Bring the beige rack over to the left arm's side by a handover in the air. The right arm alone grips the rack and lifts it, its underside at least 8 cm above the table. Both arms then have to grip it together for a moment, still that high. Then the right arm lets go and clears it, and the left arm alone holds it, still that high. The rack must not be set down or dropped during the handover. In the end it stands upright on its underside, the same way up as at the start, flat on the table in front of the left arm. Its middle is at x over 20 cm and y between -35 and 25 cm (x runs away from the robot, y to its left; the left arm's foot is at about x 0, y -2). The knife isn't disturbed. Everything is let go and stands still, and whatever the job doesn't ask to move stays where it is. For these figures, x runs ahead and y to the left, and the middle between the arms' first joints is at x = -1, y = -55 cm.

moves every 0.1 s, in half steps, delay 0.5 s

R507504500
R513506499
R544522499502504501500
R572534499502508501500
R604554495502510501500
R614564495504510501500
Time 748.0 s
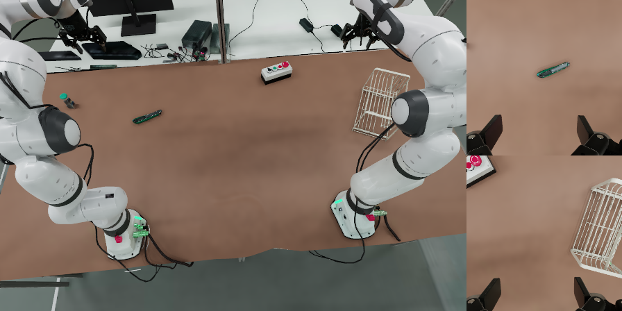C564 R624696469504600494600496493088e635641355 L362682452503600503600496509088e371643335

R617574494504510501486
R617576494504512501486
R612580498502512501476
R608584500504510501487
R600592500503510502476
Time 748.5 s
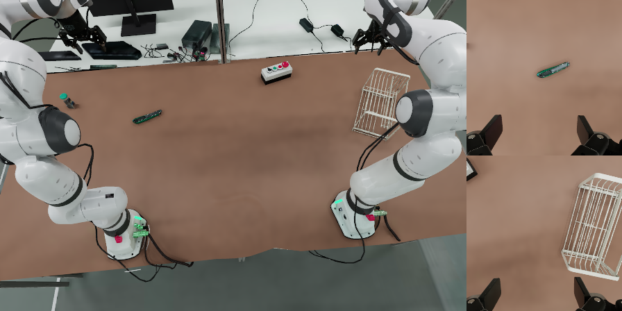C564 R645707468503600495599496485088e638641353 L362682452503600503600496509088e371643335

R596596499503512502486
R586602499503512502488
R578606504504510501500
R558596501503508500500
R545584502502508501500
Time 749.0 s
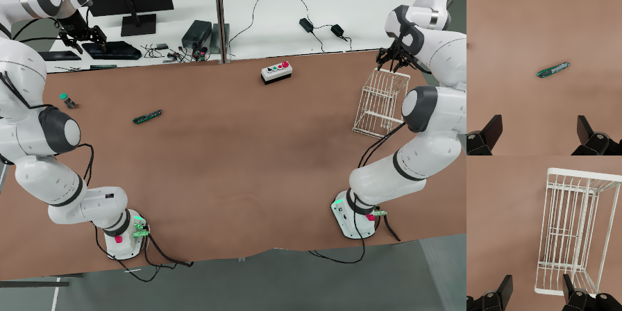C564 R674728467502600497597498474062e642642355 L362682452503600503600496509088e371643335

R525560503502506501500
R518544503
R506520502503502500500
R502508501
hold
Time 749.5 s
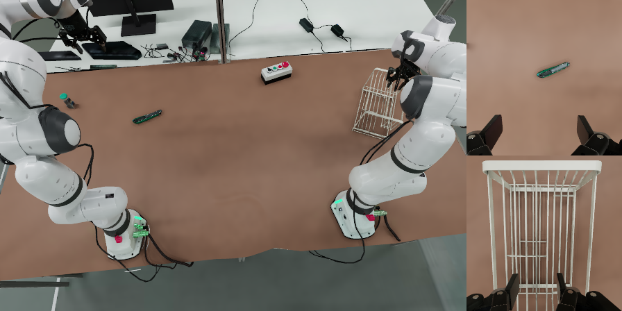C564 R693754466501600498594498465049e645645364 L362682452503600503600496509088e371643335

hold
hold
hold
hold
hold
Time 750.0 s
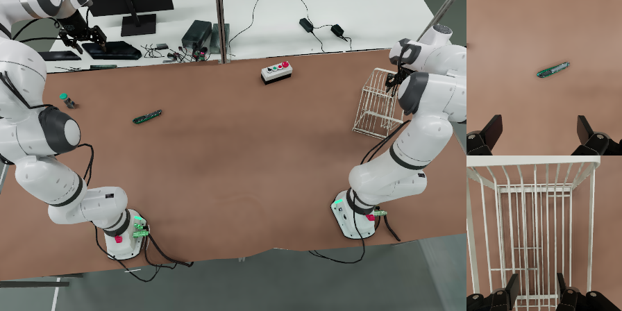C564 R695760466501600499593499463049e646646368 L362682452503600503600496509088e371643335

R498506499
R498510499
R498524499
R497532500
R499534502
R500528503
R502514501500500500460
R502508501500500500460
R500502503500500500460
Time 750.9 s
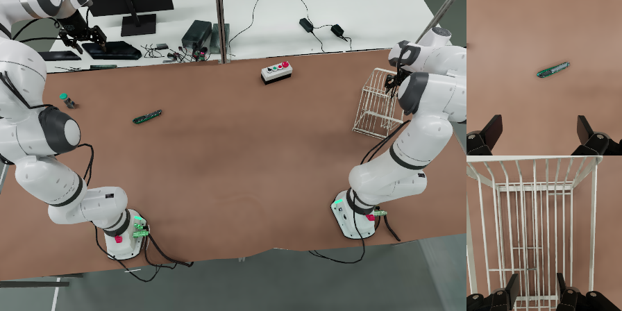C564 R695764465501600499593499463049e646646368 L362682452503600503600496509088e371643335

R500502503500500500463
R500502503500500500473
R500502503500500500484
R500502503500500500495
hold
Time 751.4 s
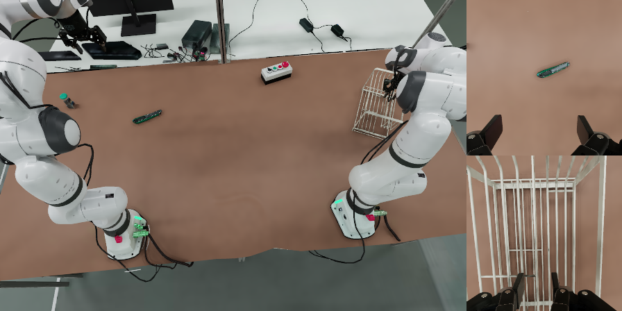C564 R695768465501600499593499463026e646647370 L362682452503600503600496509088e371643335

hold
hold
hold
hold
R500496500
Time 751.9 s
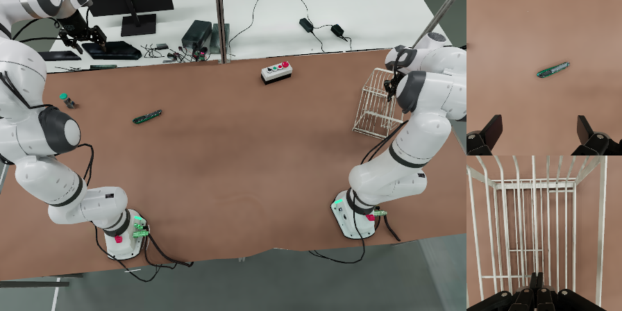C564 R695768466501600499593499463003e646647370 L362682452503600503600496509088e371643335

R500492500
R500468500
R500442500
R501400498
R501378496
R499378494
R500390497
R500428497
R501456496
R501482496
R500488497
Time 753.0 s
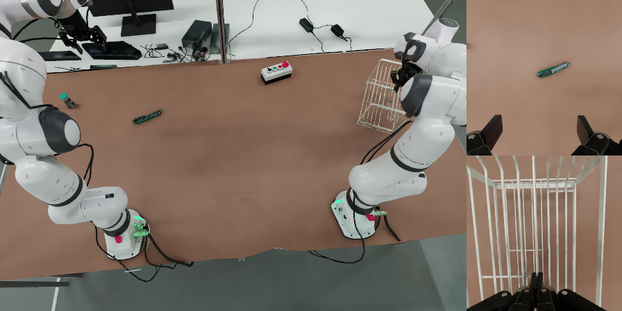C564 R695750466500600500593499463003e646645364 L362682452503600503600496509088e371643335

R501488498
R501488498
R501488498
R501488498
R500490497
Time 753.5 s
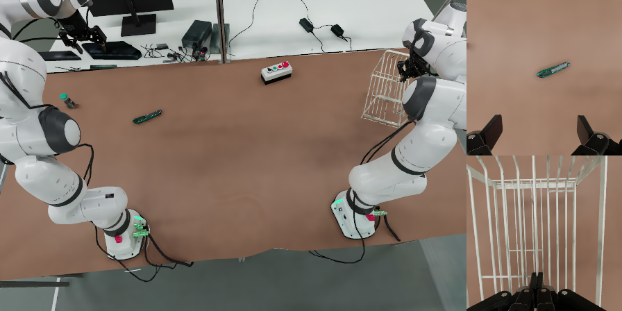C564 R695738466501600499593499463003e646643360 L362682452503600503600496509088e371643335

R500494497
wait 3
R496498499
R492498497
R470500494500496500497
R453500491499494502497
R416500490502492501497
R397500486502490501497
R375500480501488498497
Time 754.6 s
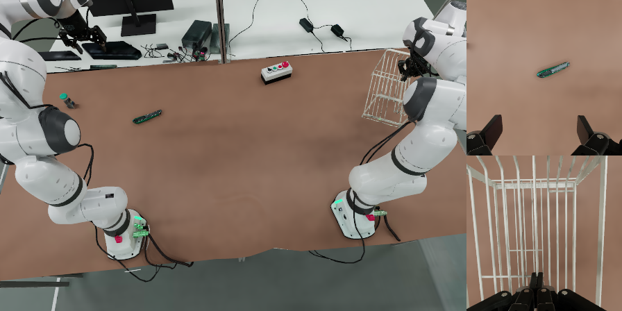C564 R694736466501600499593499463003e645643358 L362682452503600503600496509088e371643335

R367502477500488500497
R365500480501488498497
R365502480500486500497
R366500482501486498497 L511506498501500496500
R366500482502488501497 L523512495501500491500
